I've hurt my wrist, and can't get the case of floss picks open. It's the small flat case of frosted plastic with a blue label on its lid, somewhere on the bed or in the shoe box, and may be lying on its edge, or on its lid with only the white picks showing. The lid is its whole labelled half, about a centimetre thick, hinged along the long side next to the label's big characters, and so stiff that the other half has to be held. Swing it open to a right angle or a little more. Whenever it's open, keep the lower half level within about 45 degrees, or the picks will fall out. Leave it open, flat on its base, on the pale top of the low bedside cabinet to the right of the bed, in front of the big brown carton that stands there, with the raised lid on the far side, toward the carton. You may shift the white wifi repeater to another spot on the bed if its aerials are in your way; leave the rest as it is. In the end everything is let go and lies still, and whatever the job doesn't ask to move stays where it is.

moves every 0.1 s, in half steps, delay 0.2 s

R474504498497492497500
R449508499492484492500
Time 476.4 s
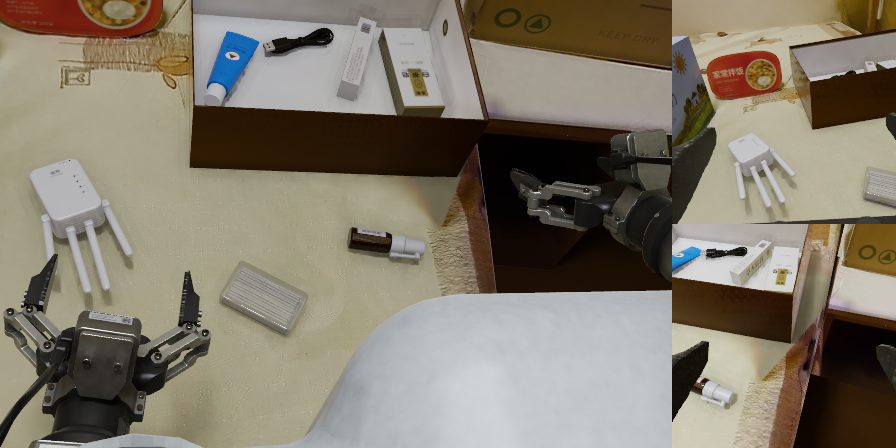C555 R592651378478559577596498529101e675610255 L491648338502525597600502498100e486595181

R433510495490478492493e510506584
R430510492490476492493e512498591
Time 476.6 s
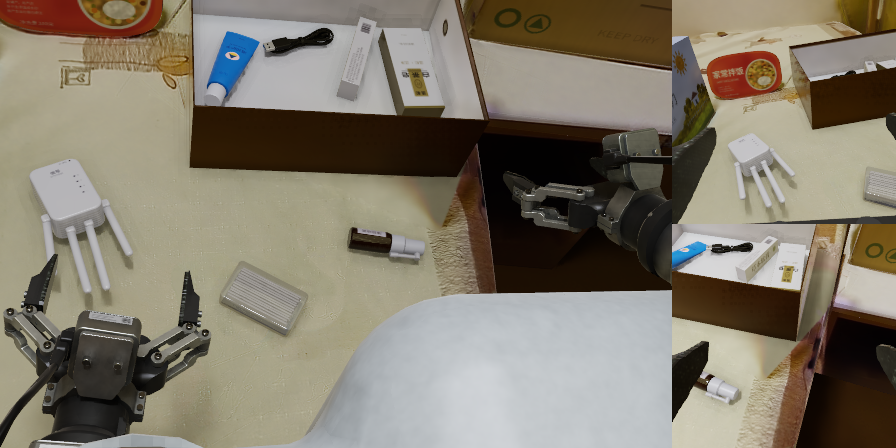C555 R587653377475563574594497535101e675612260 L491648338502525597600502498100e486595181

R439514490492476490494
R438516486492478492493
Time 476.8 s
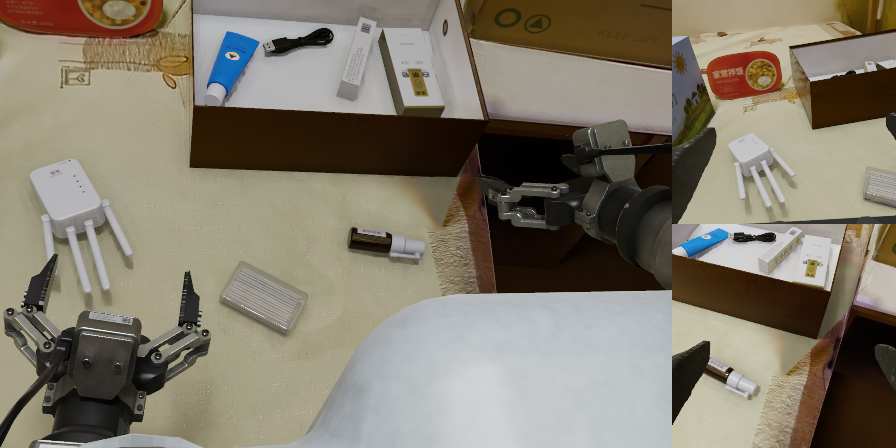C555 R582653376471565570591496540098e676613266 L491648338502525597600502498100e486595181

R437522478492476492495e517462604
R443520479494476490500e513460597
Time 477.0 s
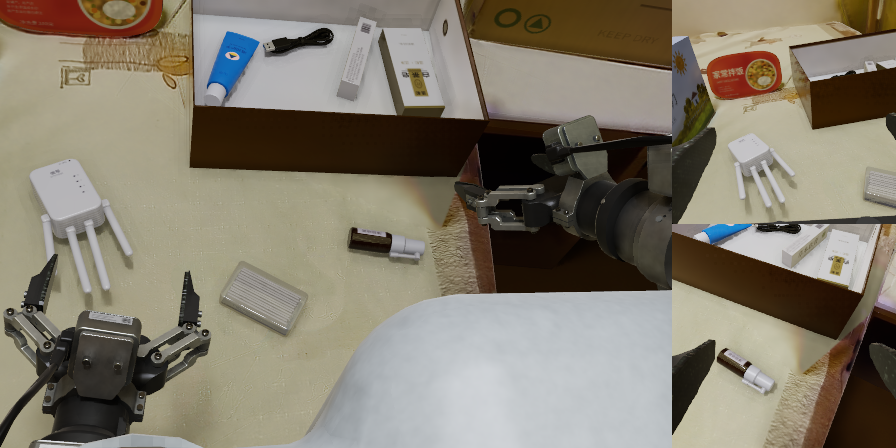C555 R573655374467569564587496550093e677611277 L491648338502525597600502498100e486595181

R446524474492476490495
R446526467492474492495
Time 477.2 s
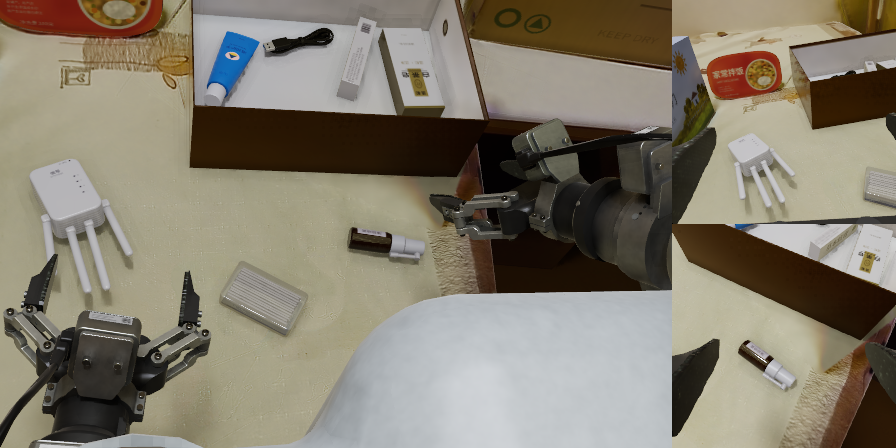C555 R567657371464572559582494557090e678608287 L491648338502525597600502498100e486595181

R447528463493474494500
R449532462493476494494
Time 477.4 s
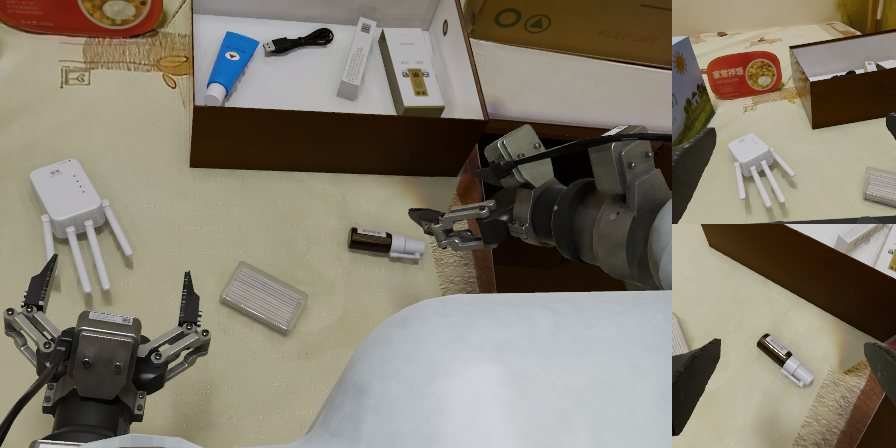C555 R561660368460575553576494565087e678605294 L491648338502525597600502498100e486595181

R450534460493476494495e485480566
R448532458493476494500e483480568
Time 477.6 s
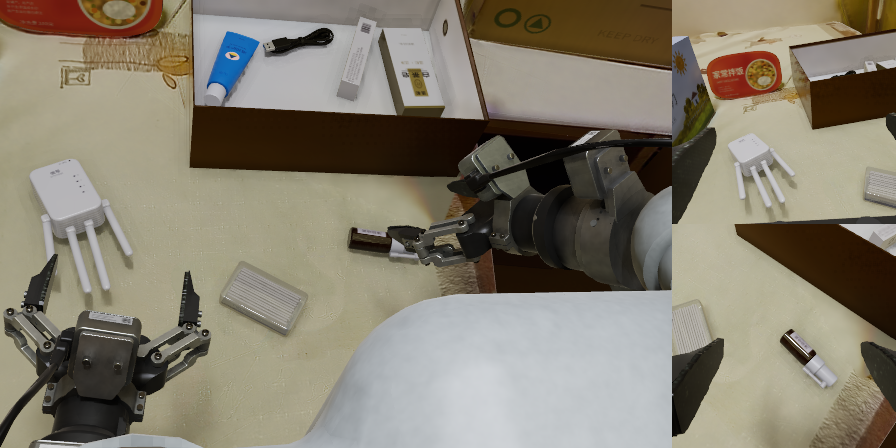C555 R556663364457577548570495571085e677603300 L491648338502525597600502498100e486595181

R467522474495484497500
R464524476497484497495
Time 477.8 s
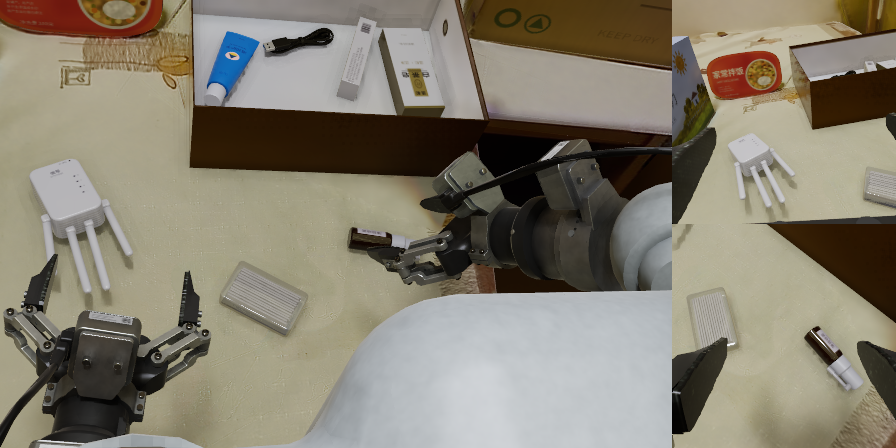C555 R551666360455579542564495577082e675602306 L491648338502525597600502498100e486595181

R459536472495480497495
R450540466492478498500e471500549
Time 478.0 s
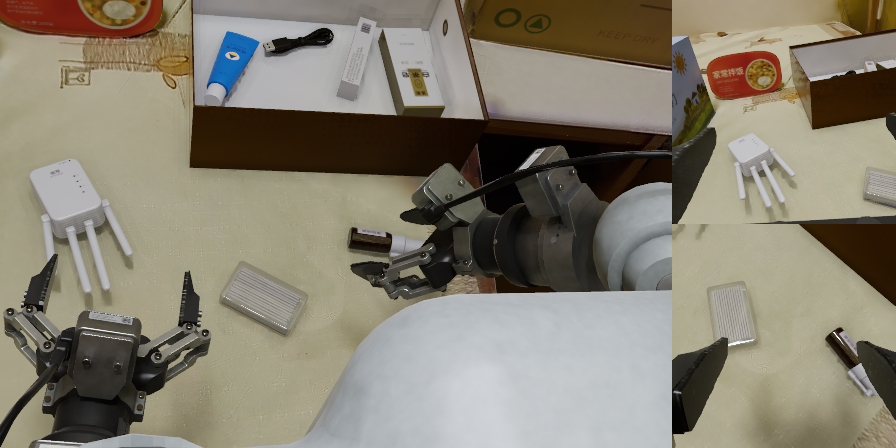C555 R548668358453579539560496580081e673602310 L491648338502525597600502498100e486595181

R469530483497486497500
R475528492498490498500
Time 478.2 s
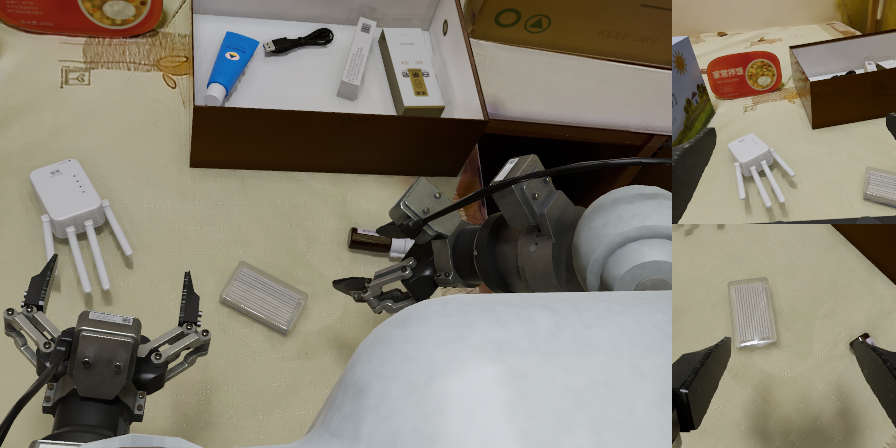C555 R543672353451581532553498585078e671602314 L491648338502525597600502498100e486595181

R477530495498490500500e480492536
R478530497498492500500e480484543
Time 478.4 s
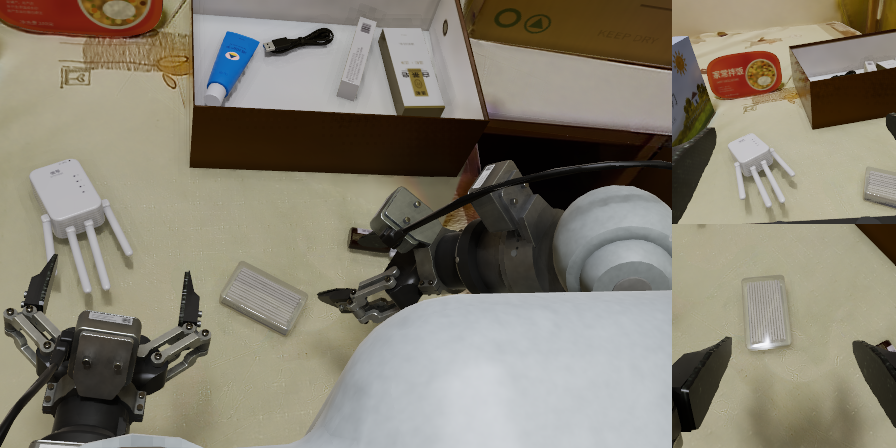C555 R540674352450581530550498587078e669602317 L491648338502525597600502498100e486595181

R485524501498494498500
R486520499
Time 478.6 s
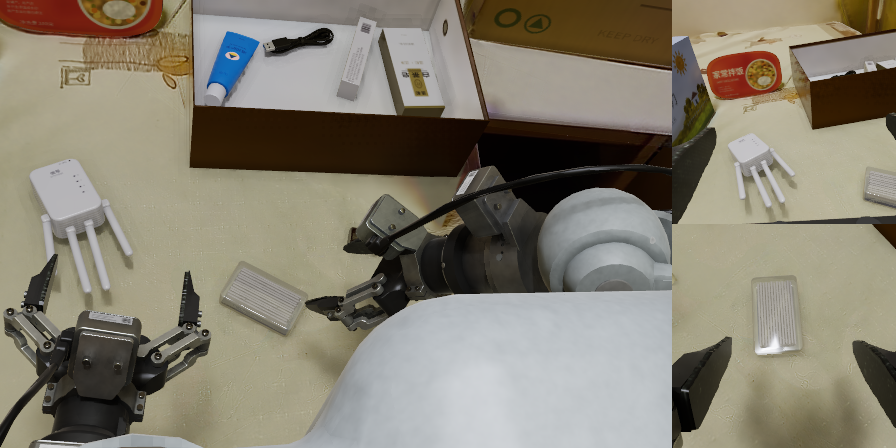C555 R538676352449581528548499588078e667602320 L491648338502525597600502498100e486595181

R488516499500496500500
R490514498e486474536
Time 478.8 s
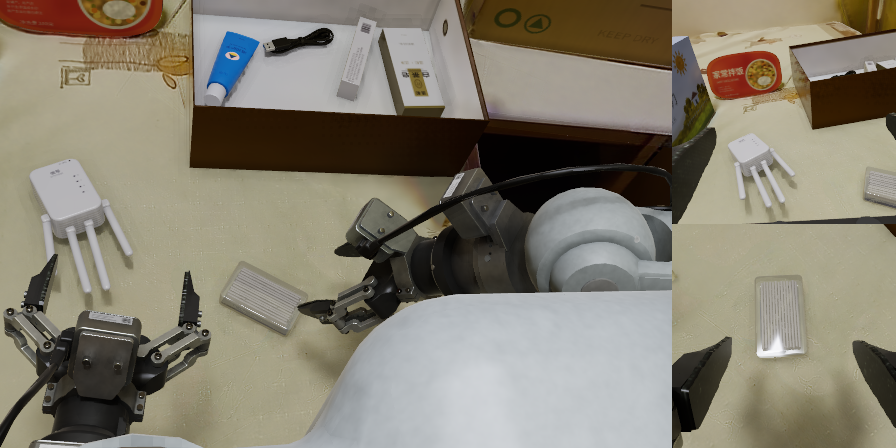C555 R536679352449582527546499589078e666601322 L491648338502525597600502498100e486595181

R492514498498496500500e484466544
R493512503501494496500
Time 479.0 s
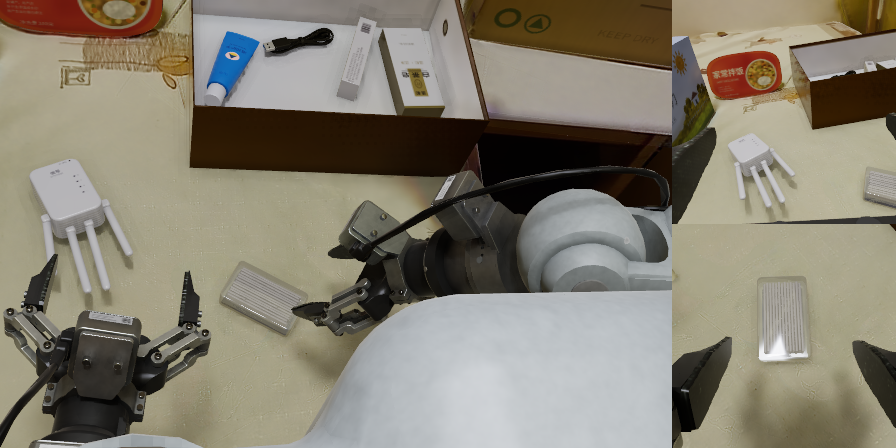C555 R534680351448581526545501589078e664599325 L491648338502525597600502498100e486595181

R491512502
R494510499
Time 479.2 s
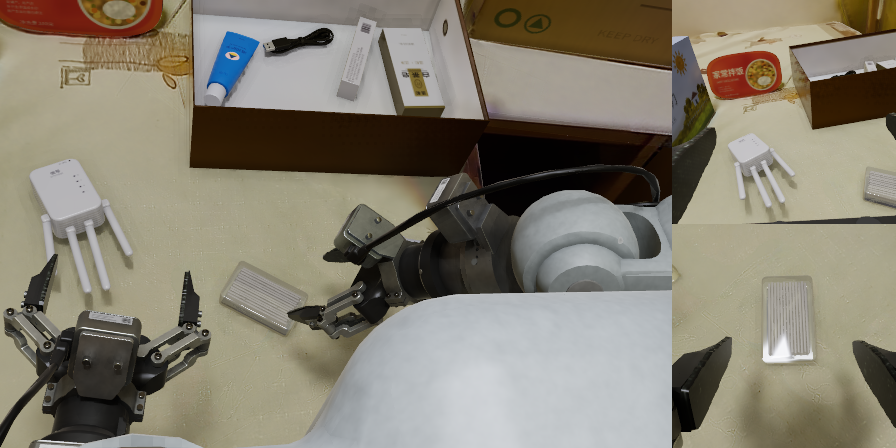C555 R534681352448582525543500590078e663598328 L491648338502525597600502498100e486595181

R500506502e493478521
Re494476519
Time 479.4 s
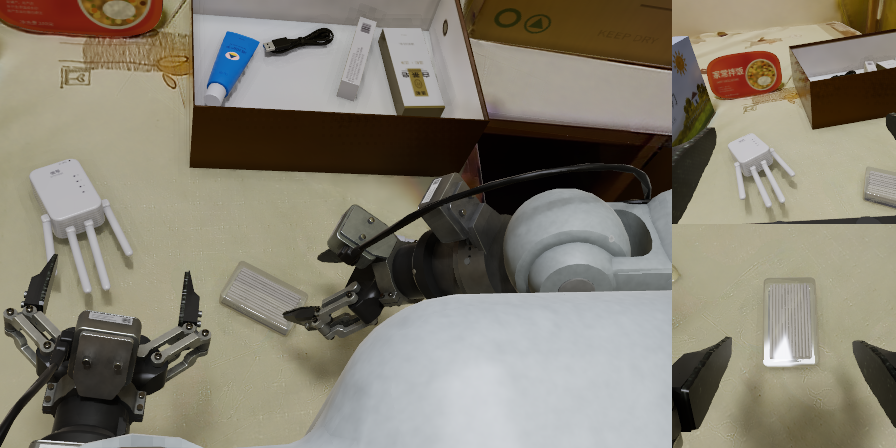C555 R533682351448582525543500591078e662597329 L491648338502525597600502498100e486595181

R501500504
hold
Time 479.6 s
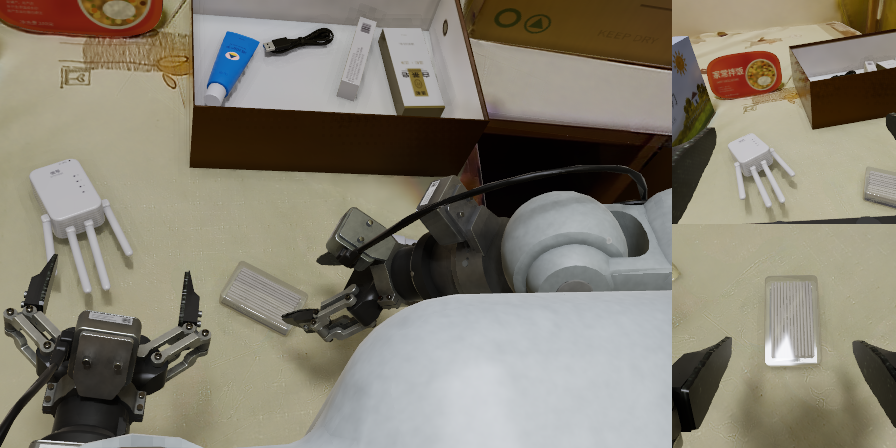C555 R533682351448582525543500590078e661596331 L491648338502525597600502498100e486595181

hold
hold
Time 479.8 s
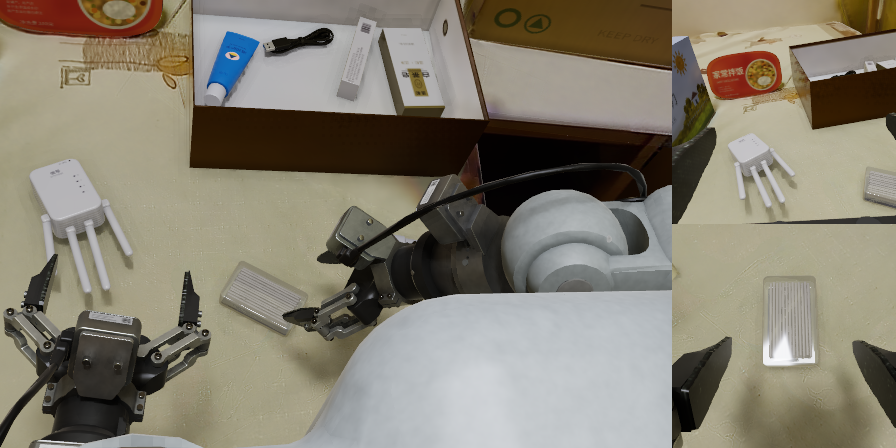C555 R533682351448582525543500591078e661595332 L491648338502525597600502498100e486595181

hold
hold
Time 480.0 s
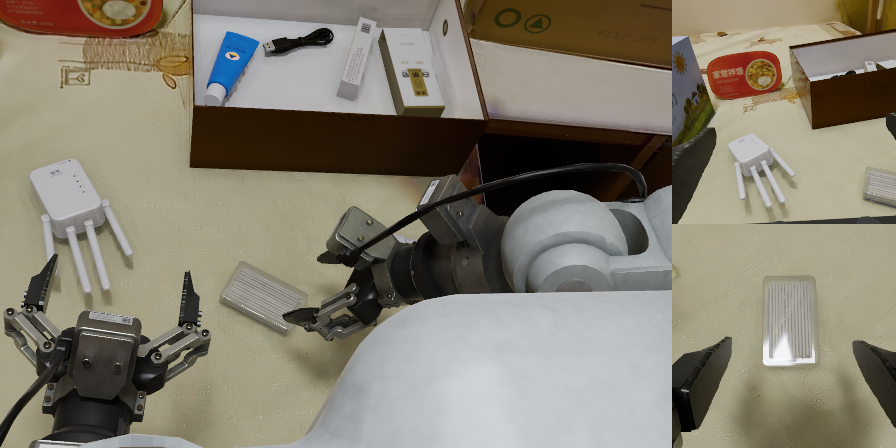C555 R533682351449582525543499590078e661595332 L491648338502525597600502498100e486595181

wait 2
R493516505500498500500
R486534507
R481546510498498500500
R482546508e467500527
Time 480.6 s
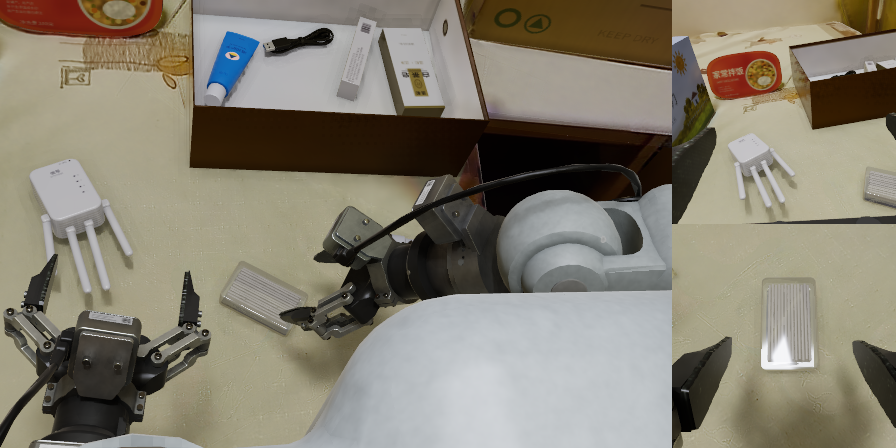C555 R531685353448582525542499591078e659596333 L491648338502525597600502498100e486595181

R488530508e473488529
R492524508
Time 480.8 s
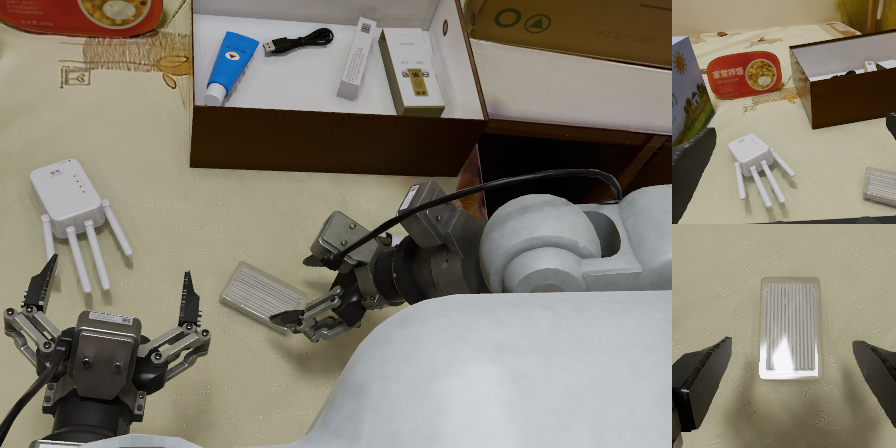C555 R529690353448582523541501591078e656597335 L491648338502525597600502498100e486595181

R490522508
R488522506
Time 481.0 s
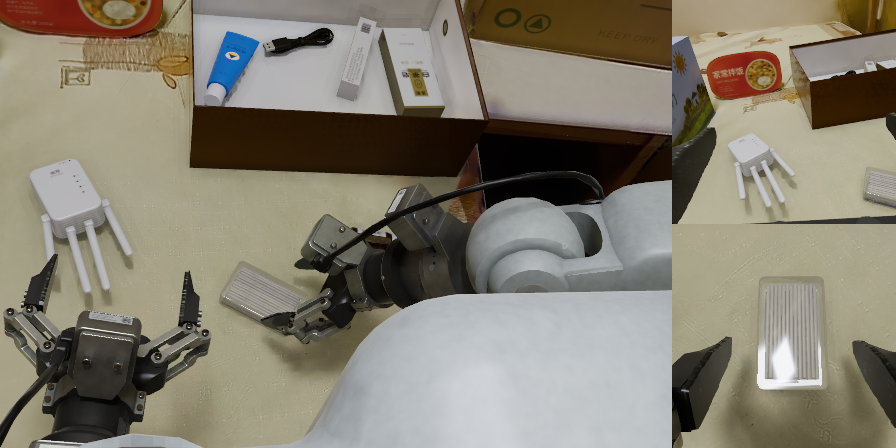C555 R528692354448582524541500591078e654596337 L491648338502525597600502498100e486595181

R491518502500498500500e482494514
R494516501e484490517
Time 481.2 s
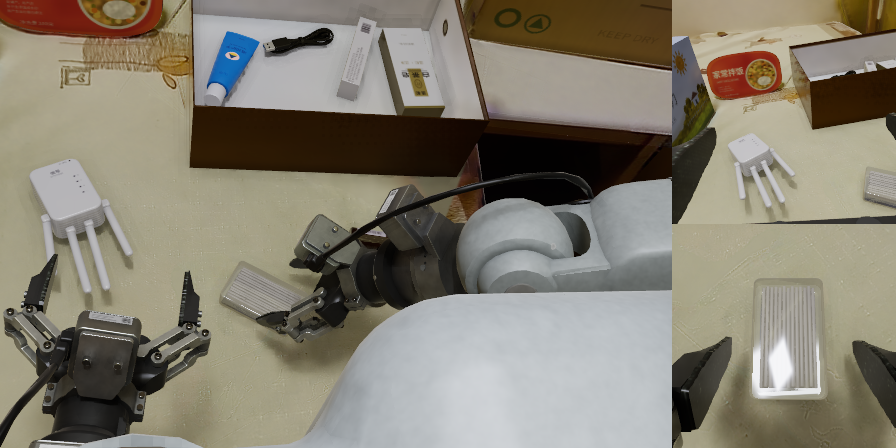C555 R527693355448582524541500591078e652597338 L491648338502525597600502498100e486595181

R497508503
R498510502
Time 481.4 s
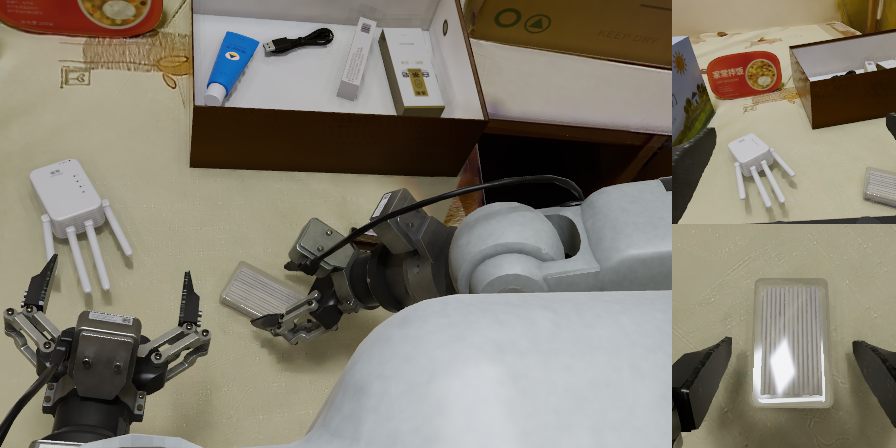C555 R526695355448582524541500591078e650597339 L491648338502525597600502498100e486595181

R494510501
R492514500
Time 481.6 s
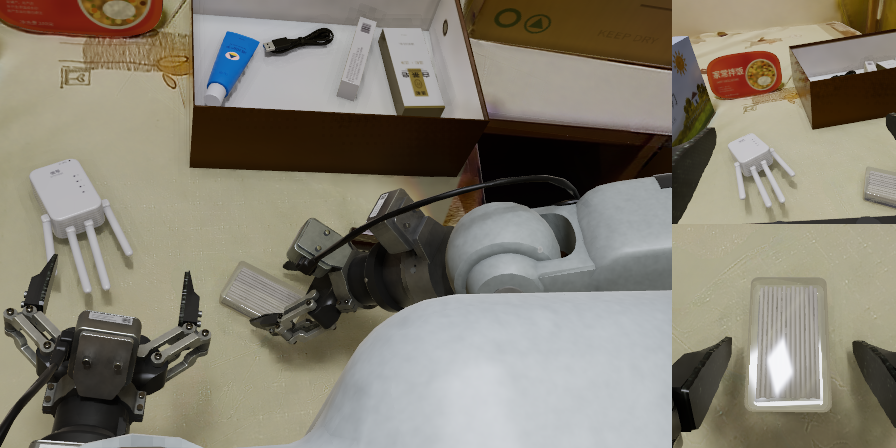C555 R526696355448582524541500591077e649596340 L491648338502525597600502498100e486595181

R494510499e487494511
R498506498500500500462e492490510
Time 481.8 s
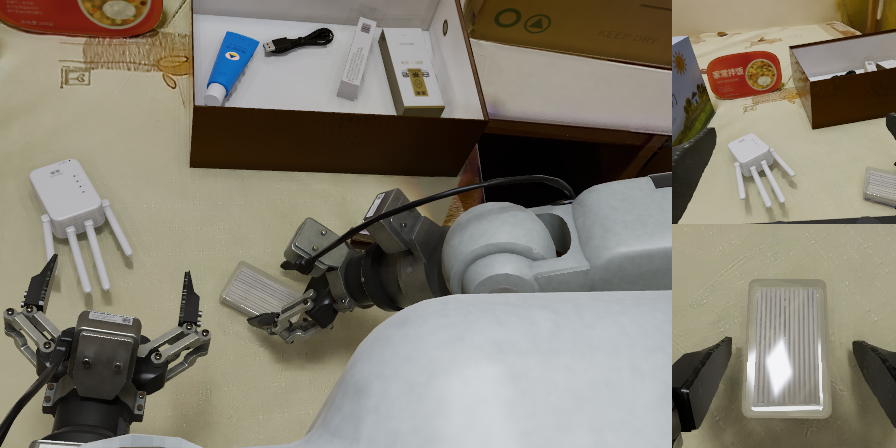C555 R525697356448582524541499591077e648597341 L491648338502525597600502498100e486595181

R502500502500500500462
R500500500500500500472
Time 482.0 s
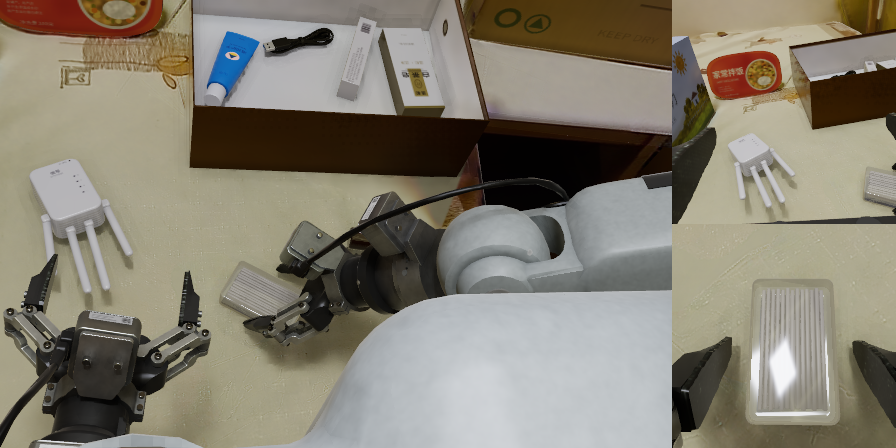C555 R525698355448582523541500591072e648596341 L491648338502525597600502498100e486595181

R500500500500500500489
R500500500500500500489
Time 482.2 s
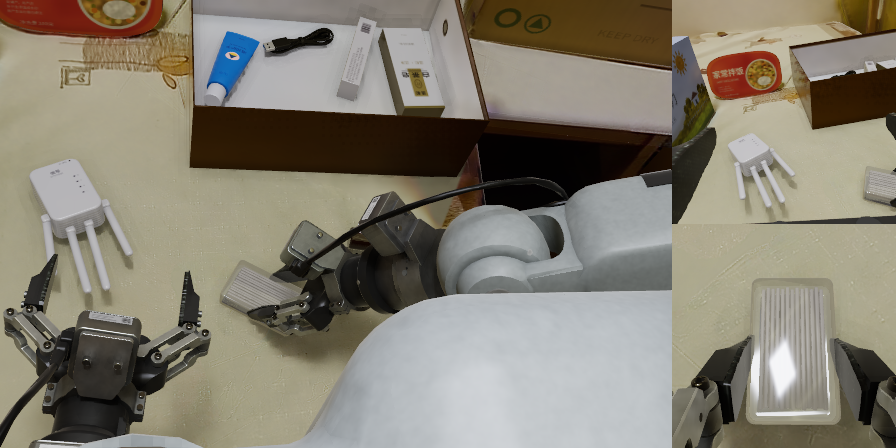C555 R525698356448582524541500591051e647596342 L491648338502525597600502498100e486595181

R500500498500500500489
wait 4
R500480500
R500460502
R497436505501502506490 L497498503504500491500
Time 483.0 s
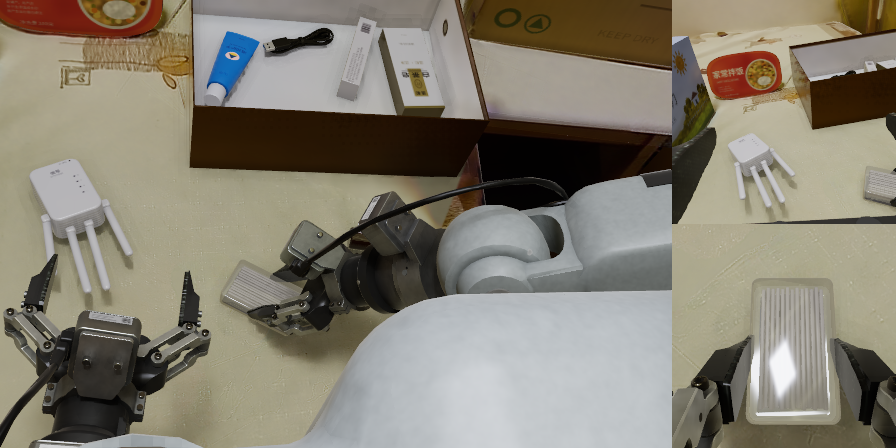C555 R525697355448582523541500591051e648595342 L491648338502525597600502498100e486595181

R492422506499504512490 L495498505510502484500e467504509
R495442503498502510490 L493502505508502490500e465504511
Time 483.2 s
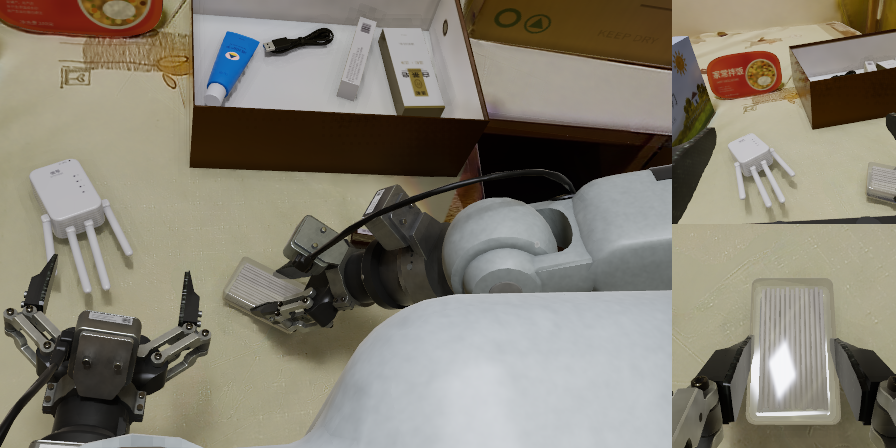C555 R525691356447582524541500591051e650593341 L491647339502524597600498498100e485595182

R486442507498504518490 L490504506508504483500
R481438510494506527490 L490498510515506471500
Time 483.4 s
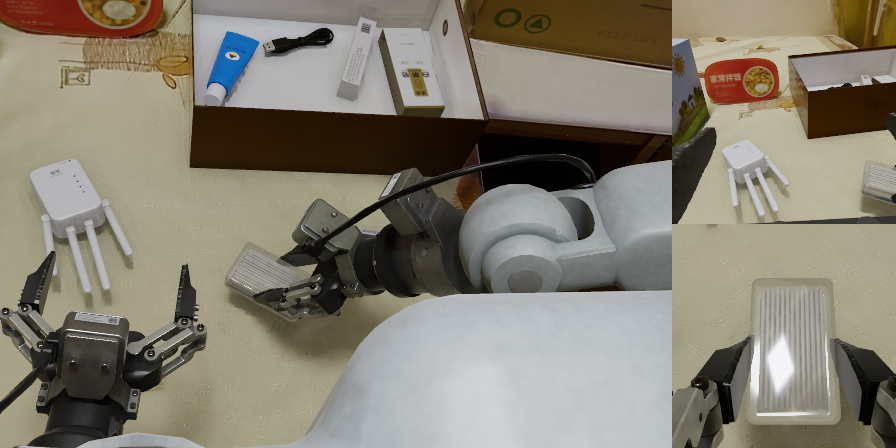C555 R525687356445580524542502591051e652591341 L490647339504521598600495497100e483595182

R478436514493508533490 L483498511516506473495
R476440515492508535490 L484504509512506474495
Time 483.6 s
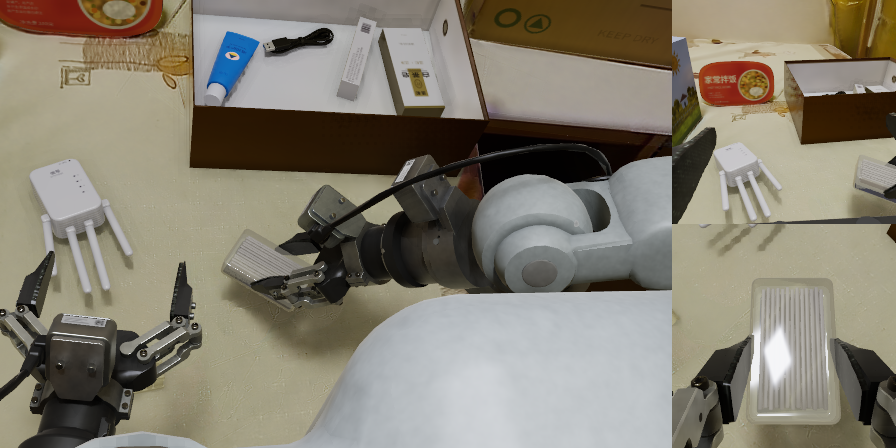C555 R523681356440576524543507590051e655590339 L490646340507516598599486495100e479596184

R477448513490508535490 L486502509512506474493
R475452519490508535490 L486500509512506476495
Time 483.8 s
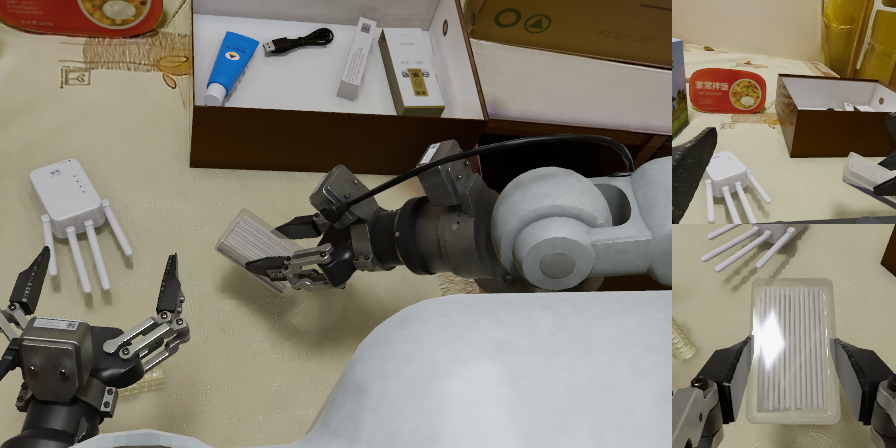C555 R521674358431569523545515588051e658590337 L488646341510510599597476492098e476598186

R477458521488506534490 L488502510511508478494
R479462522489504532490 L490500508511508480500
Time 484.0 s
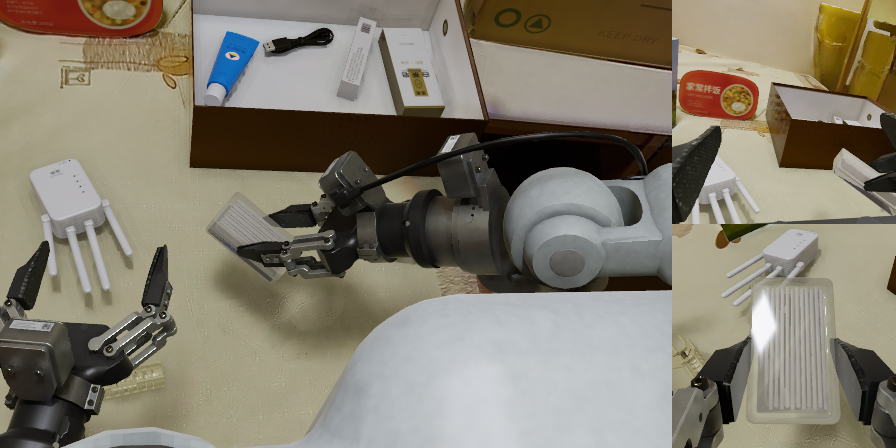C555 R518669358423560523544524587051e661590334 L487645342513504599594467489094e473600188

R490480518494504519490 L493504505505504489500e511520507
R490484516494504517490 L495504505504504491500e518520504
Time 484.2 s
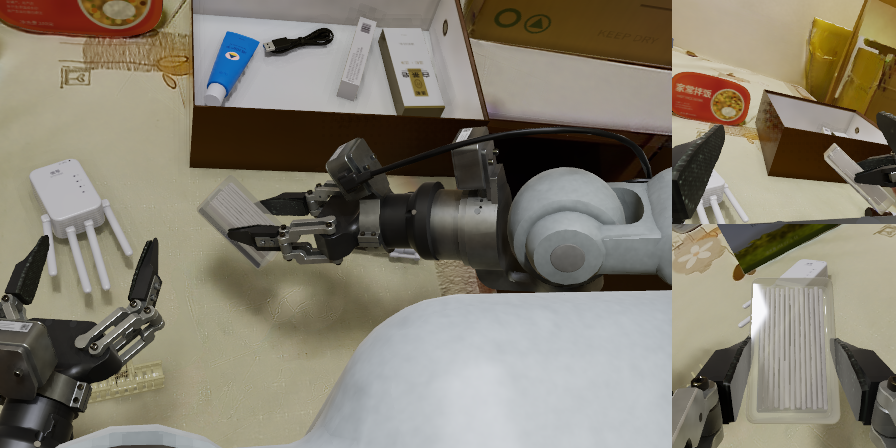C555 R515664360416551521542533585051e662592333 L486645342516498599590459485091e471602190

R485478513491502521490 L488498506505504487500
R486480517491502521490 L488500506505504489500
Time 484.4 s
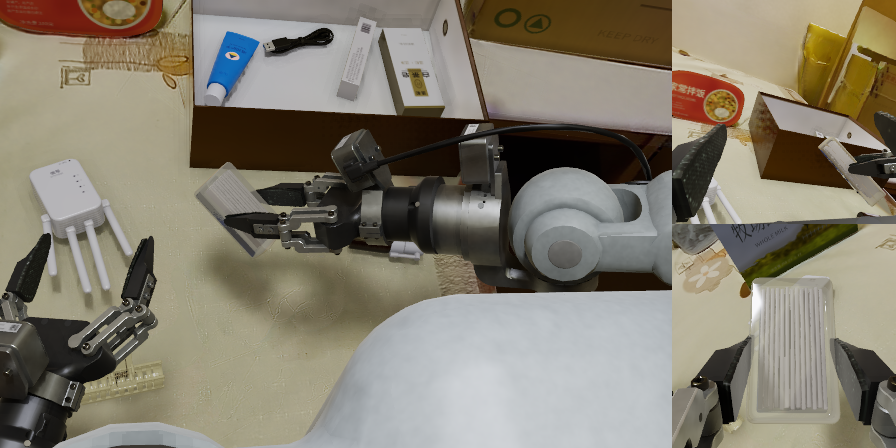C555 R513661361413544521540539583051e662593332 L486645343518495598587455482090e472604191

R491486512497502512490e498518491 L495502503503504495500
R493490511498502510490e498516491 L495502503501502494500e511514505
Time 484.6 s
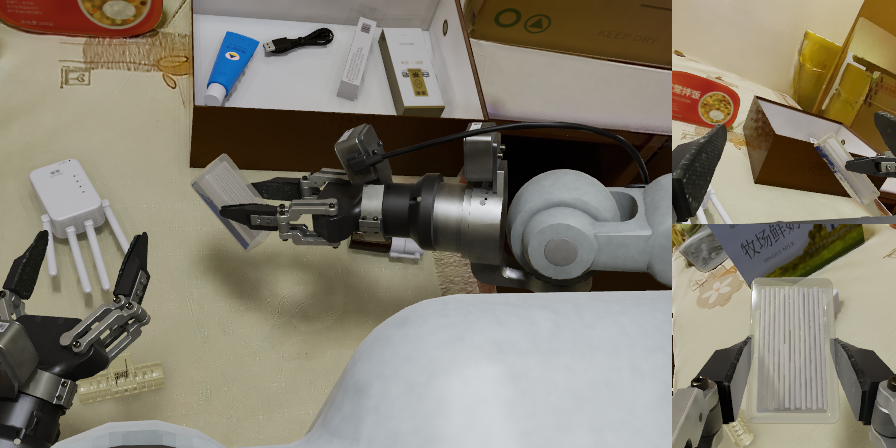C555 R511659362410538520537545581051e662595331 L484645343519493598585451480090e472605192

R490488508495500511490 L497502503501502494500e514514503
R492490510495500511490 L493500505503502495500
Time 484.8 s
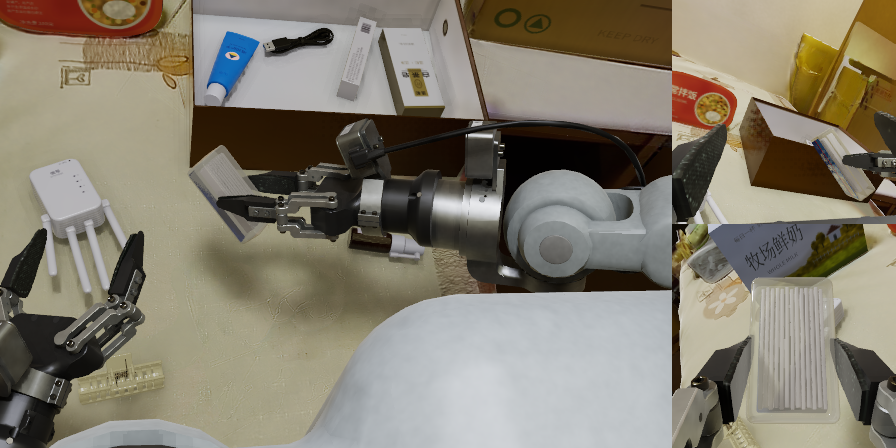C555 R511658363409535520536546581051e662596330 L485645344521492598584450478090e472606192

R492488510495500511490 L493500505503502495500
R492488510495502511490 L495500503503502495500
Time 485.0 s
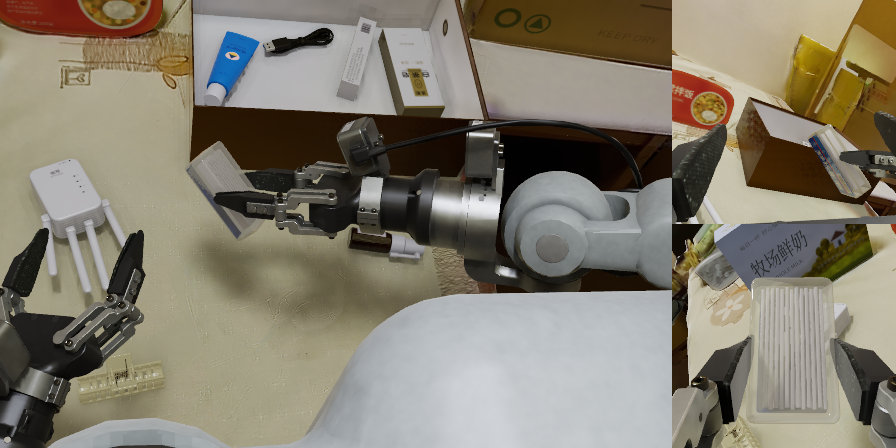C555 R510657363407533519534549580051e661597330 L484645344521491597583449477090e473607192

R490488510495502511490 L497500503502504492500
R493492505496500507490
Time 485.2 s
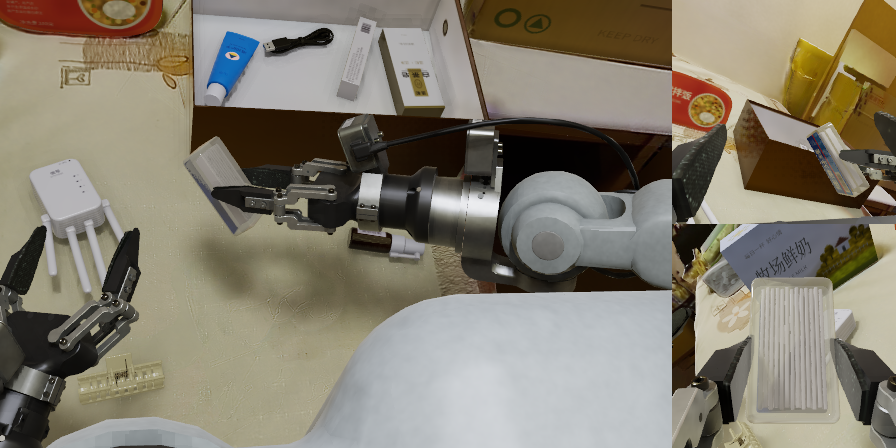C555 R509656364406529519532552579051e661598330 L483644344521488597581447476090e472608193

R499496506
R501496504
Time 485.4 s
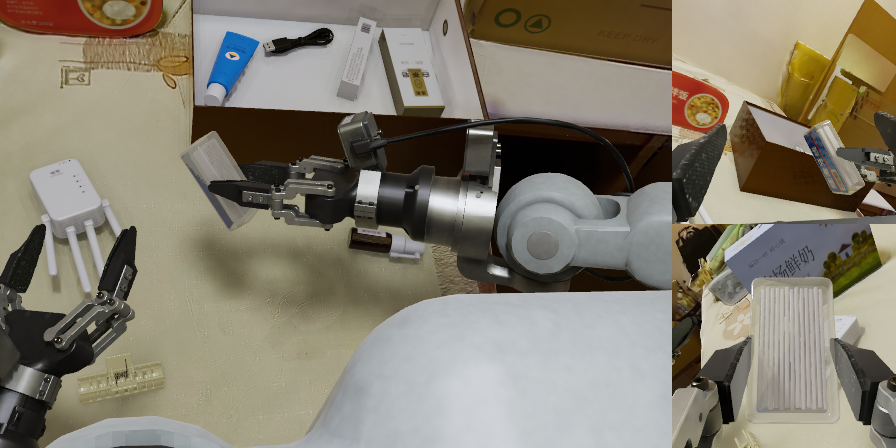C555 R508655364405526519530554578051e660599330 L483645344522488597580445475090e472609194

R499498504
R499498504
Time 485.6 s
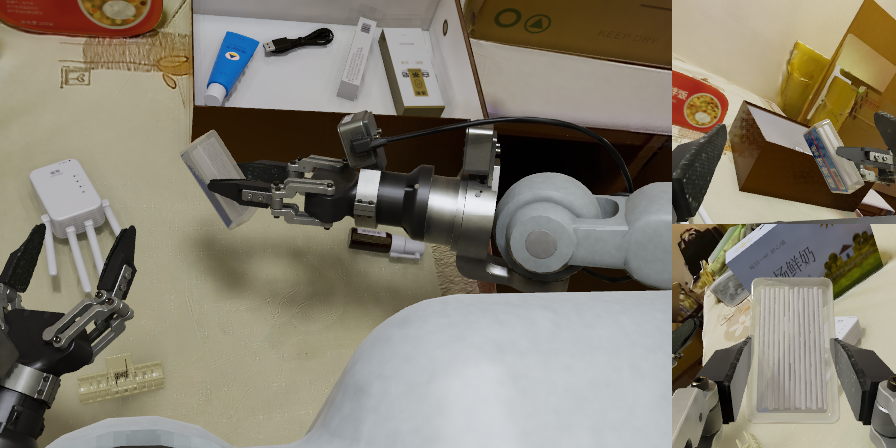C555 R508655365405526519530554578051e660599330 L483645344522488597580445475090e472609194

R499498504
hold
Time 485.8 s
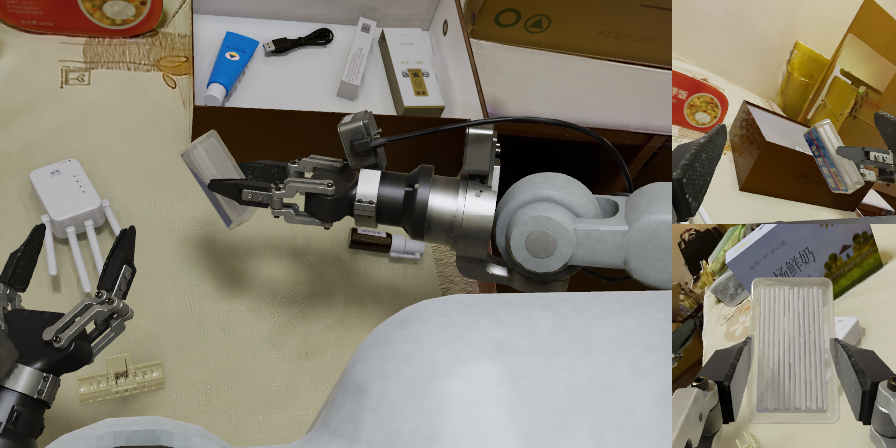C555 R508655365405526519530554578051e660599330 L483645345522488597580445475090e472609194

hold
hold
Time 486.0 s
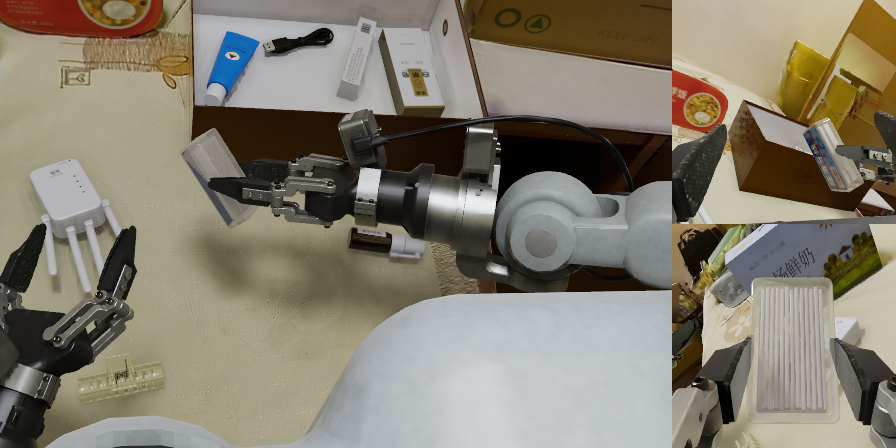C555 R508655365405526519530554578051e660600330 L483645345522488597580445475090e472609194

R488484506495500515490 L495498503504502493493
R477468513490498528490 L492496506508506483493
R475470519487498532490 L491498512506510481493
R476472525485498531490 L493498515506510483500
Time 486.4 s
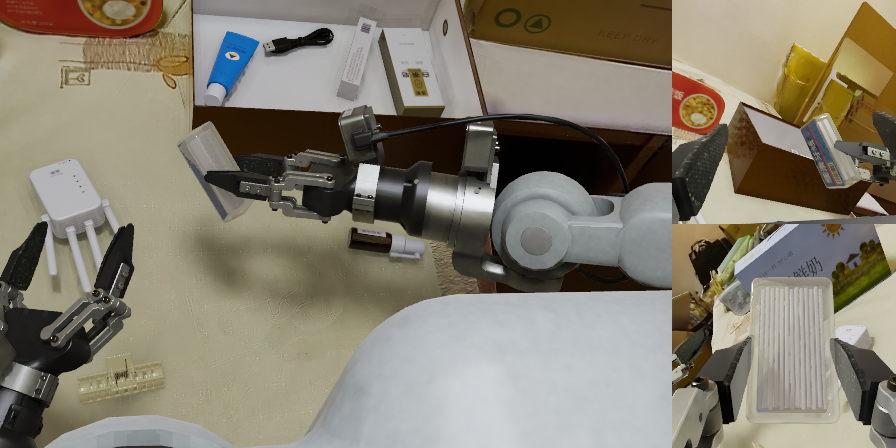C555 R505651365403516516523560576051e658602330 L483644345523483596575441471084e471610196

R476472523485496531490 L494494517508510483495
R474472523487496532490 L496496518506510481500
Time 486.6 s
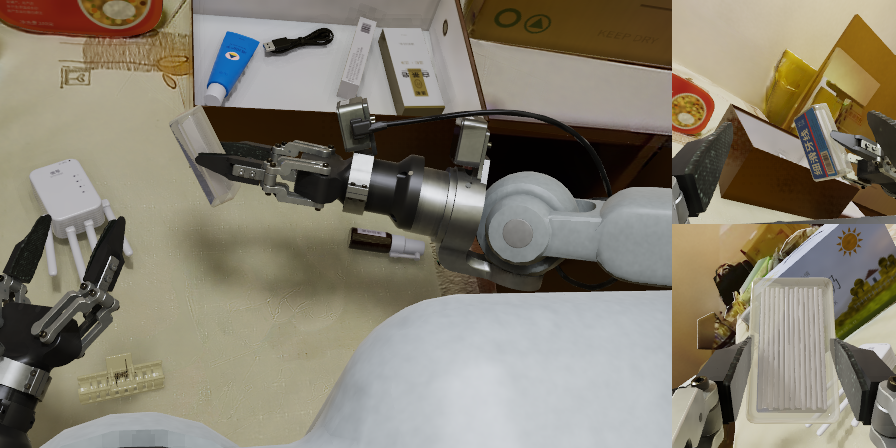C555 R503647367401505514514567573051e655605330 L482643346526480594570437467082e469613198

R474472525485496531490 L497494522506510481500
R474472525485494531490 L499492522506510483500
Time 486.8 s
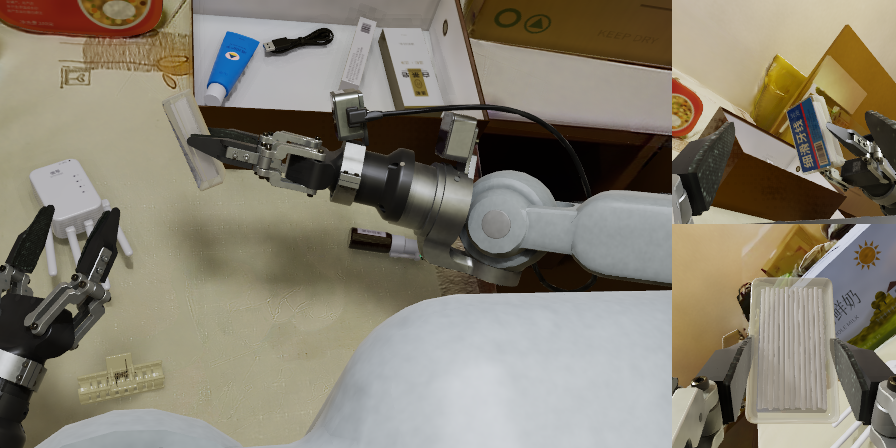C555 R500643369401493512504572570051e650610330 L482643348528475593564433463079e468615201

R474470525485492529490e442548495 L502488529506512483500
R474472525485490529490e436546494 L503486531506512483500
